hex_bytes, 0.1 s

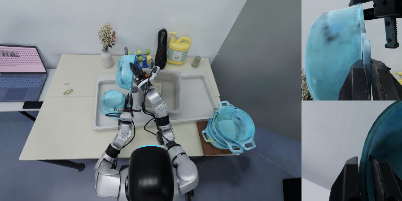R -57 481 465, -57 -27 77, 10 91 39, 8. L -66 582 373, 10 -61 78, 99 9 -6, 5. Camera 868, 5 86 51, 100 -5 0

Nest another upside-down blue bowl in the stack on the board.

80480A8027F17FD804FFF800800800800800800FFF
